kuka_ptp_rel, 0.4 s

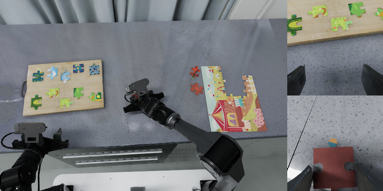R joints 43 106 -72 -23 29 41, 365 -16 12, 53 22 -82, 38 -92 0, 47. L joints 15 37 -34 -14 48 19, 206 306 104, 72 0 -69, -2 -100 -3, 69. Camera -1 4 859, 41 -4 -91, -3 -100 3

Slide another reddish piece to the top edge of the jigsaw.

R: PTP_REL {A1 -0.83, A2 -1.66, A3 1.65, A4 -1.19, A5 1.96, A6 3.29}
R: GRIP(39.3)
L: PTP_REL {A1 0.95, A2 0.07, A3 -0.02, A4 -1.10, A5 0.28, A6 1.61}
L: GRIP(70.2)
